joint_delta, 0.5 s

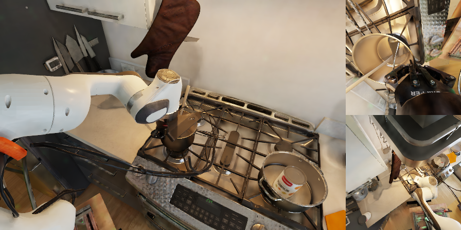R joints -30 -15 47 -131 24 124 -97, 472 198 156, 2 18 -98, -99 -16 -5, 7. Camera 214 -251 788, 40 59 -70, 82 -57 -1

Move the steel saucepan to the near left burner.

R498512507485498527502493
